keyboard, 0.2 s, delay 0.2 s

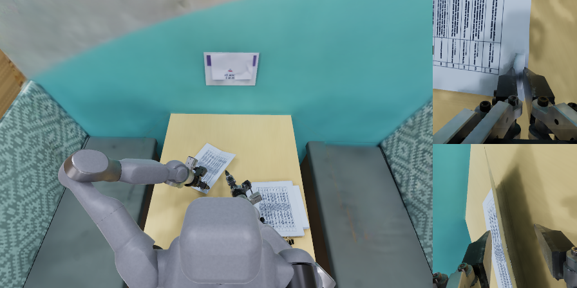R 38 1135 572, -28 41 87, 34 89 -31, 45. L -63 1131 497, 41 90 16, 81 -28 -51, 9. Camera 1198, -2 83 56, 100 2 0

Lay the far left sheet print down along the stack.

R> a6 r3 w9 q5 L> x9
